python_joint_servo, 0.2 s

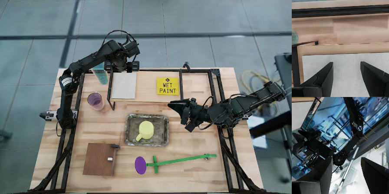R joints 26 66 65 -16 46 -122, -25 -105 378, 37 91 -18, -59 38 71, 34. L joints 33 120 119 -83 -11 -54, 258 125 184, 21 0 -98, -2 -100 0, 33. Camera -300 -7 1038, 42 1 -91, 0 -100 -1
right.servo_j([0.451, 1.152, 1.139, -0.281, 0.798, -2.128])
right.gripper.move(0.034)
left.servo_j([0.575, 2.092, 2.079, -1.453, -0.186, -0.945])
left.gripper.move(0.033)

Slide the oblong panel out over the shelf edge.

right.gripper.move(0.035)
left.gripper.move(0.038)
